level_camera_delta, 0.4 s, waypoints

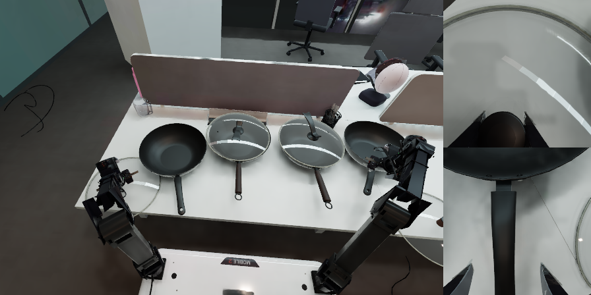R 687 730 464, 18 95 27, 84 0 -55, 60. L -439 823 467, -32 80 50, 84 0 54, 33. Camera 874, 2 78 63, 100 -2 0

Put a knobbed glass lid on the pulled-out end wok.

R500500500500500500501 L500489498500499500467
